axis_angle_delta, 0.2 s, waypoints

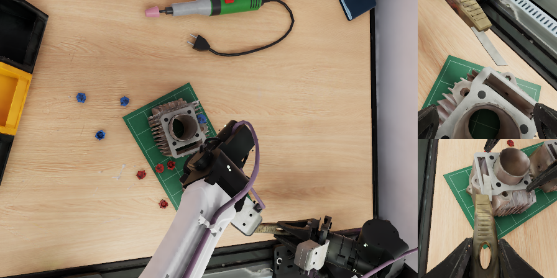R 112 -156 136, 23 68 -70, 96 -5 27, 23. L 166 -40 104, -51 -49 -71, -73 68 6, 80. Camera 306 207 714, 0 -33 -94, -2 -94 33

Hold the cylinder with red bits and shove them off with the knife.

right position: 0.1 -0.1 0.2; rotation: 0.66 0.30 -0.69 0.9; gripper: 1.2
left position: 1.8 1.5 3.3; rotation: 0.37 -0.93 0.06 4.0; gripper: 8.2
